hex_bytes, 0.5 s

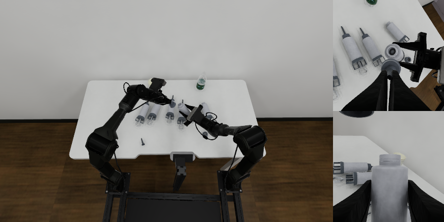R 103 894 524, -68 23 69, 65 -24 72, 43. L 9 778 508, 62 74 26, 73 -42 -54, 5. Camera 1079, 0 87 50, 100 0 0

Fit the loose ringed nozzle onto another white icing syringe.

83E7807FE8508F2791AEE82280689A7FE80B805FFF
